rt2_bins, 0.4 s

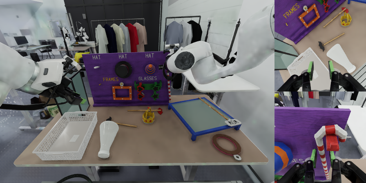R 704 -201 308, 94 -3 -35, 0 -99 11, 30. L 363 242 293, 62 -24 -74, -60 -76 -26, 36. Camera -74 -17 558, 88 2 -48, 1 -100 -4

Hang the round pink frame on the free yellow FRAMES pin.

0 128 129 129 128 127 129 141 128 128 128 128 128 128 143
